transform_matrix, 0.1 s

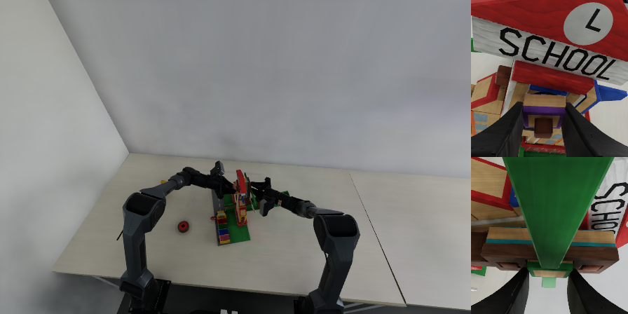R 418 -63 179, 48 86 -18, 25 6 97, 31. L 395 30 186, 11 -87 -48, -93 -27 26, 31. Camera -93 -7 906, 69 4 -72, 10 -99 3
right matrix: -0.839 0.250 0.484 0.418 0.513 0.064 0.856 -0.063 0.183 0.966 -0.181 0.179; gripper: 0.031
left matrix: 0.351 -0.929 0.114 0.395 -0.420 -0.266 -0.868 0.030 0.836 0.257 -0.484 0.186; gripper: 0.031

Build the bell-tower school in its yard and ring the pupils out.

right matrix: -0.861 0.247 0.445 0.407 0.473 0.065 0.879 -0.051 0.188 0.967 -0.172 0.181; gripper: 0.027
left matrix: 0.343 -0.933 0.106 0.393 -0.415 -0.252 -0.874 0.022 0.843 0.256 -0.474 0.189; gripper: 0.028
